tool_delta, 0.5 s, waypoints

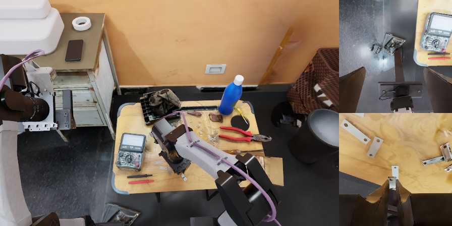R 47 810 207, -2 100 -1, 80 2 60, 9. L -311 543 270, 0 89 46, 100 -3 4, 87. Camera 847, 1 87 49, 100 -1 0

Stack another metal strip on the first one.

R494504512498499499491 L500500500
